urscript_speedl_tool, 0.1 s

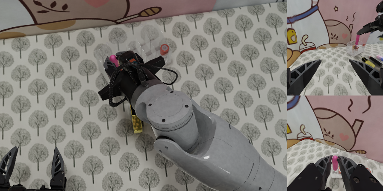R -63 774 377, -47 48 74, 85 0 53, 19. L -229 817 181, 2 24 97, 100 2 -3, 79. Camera 952, 0 93 36, 100 0 0

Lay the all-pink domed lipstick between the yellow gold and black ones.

speedl(in_tool([-0.355, 0.033, -0.172, -0.10, -0.70, 0.13]), a=5) # right
rq_move(204) # right
speedl(in_tool([0.000, 0.000, 0.000, 0.00, 0.00, 0.00]), a=5) # left
rq_move(0) # left
